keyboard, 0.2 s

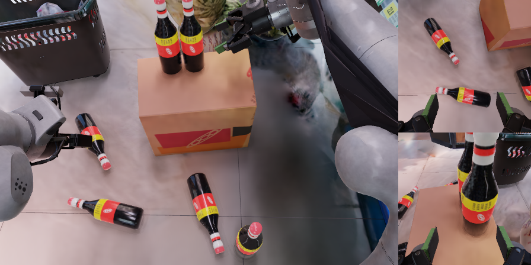R 23 583 682, -88 47 3, 3 -1 100, 87. L -344 609 353, 3 89 46, 100 -2 -2, 88. Camera 987, -4 85 52, 100 5 0

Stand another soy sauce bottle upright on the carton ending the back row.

R> d12 f1 s29 i1 q8 l6
